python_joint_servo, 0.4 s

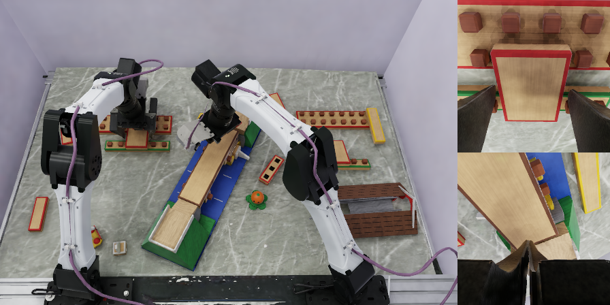R joints 38 135 132 -79 -5 -94, 404 -13 122, 8 17 -98, 73 66 17, 0. L joints -10 128 101 -50 -1 -8, 458 239 35, 26 -2 -96, -1 -100 2, 78. Camera -189 9 974, 52 -4 -85, -2 -100 3
right.servo_j([0.660, 2.355, 2.302, -1.375, -0.092, -1.642])
right.gripper.move(0.000)
left.servo_j([-0.170, 2.239, 1.768, -0.878, -0.017, -0.134])
left.gripper.move(0.078)

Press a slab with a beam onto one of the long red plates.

left.servo_j([-0.161, 2.280, 2.052, -1.164, -0.010, -0.109])
left.gripper.move(0.079)
